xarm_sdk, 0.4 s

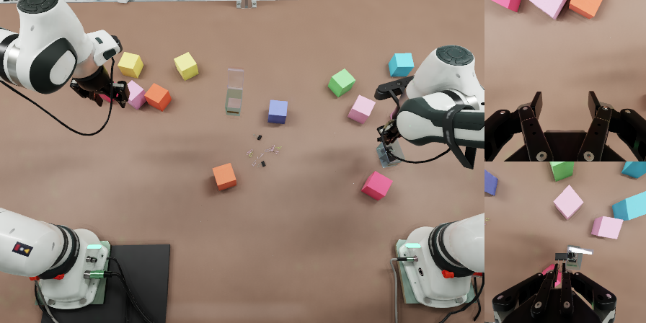R 309 -414 137, -9 -2 -100, 30 -95 -1, 14. L 382 389 238, -1 0 -100, -10 -99 0, 63. Camera -95 17 1036, 35 1 -94, 0 -100 -1
right.set_servo_cartesian([308.7, -413.8, 136.8, -179.5, 5.0, 17.3])
right.set_gripper_position(133)
left.set_servo_cartesian([381.9, 389.0, 238.4, -179.9, 0.3, -6.0])
left.set_gripper_position(603)

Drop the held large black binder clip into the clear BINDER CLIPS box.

right.set_servo_cartesian([286.4, -461.3, 132.7, -180.0, 3.6, 10.4])
right.set_gripper_position(0)
left.set_servo_cartesian([380.5, 390.7, 240.4, -179.8, 0.2, -6.6])
left.set_gripper_position(597)
